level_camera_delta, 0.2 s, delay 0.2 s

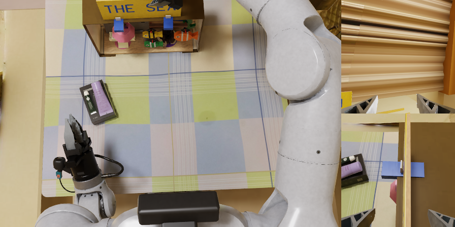R -46 761 464, -64 77 -4, -6 0 100, 38. L -243 832 168, -18 -51 84, -5 -85 -52, 29. Camera 1116, 0 98 22, 100 0 0

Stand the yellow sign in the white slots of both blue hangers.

R522468480501501500502 L500500500500500500501
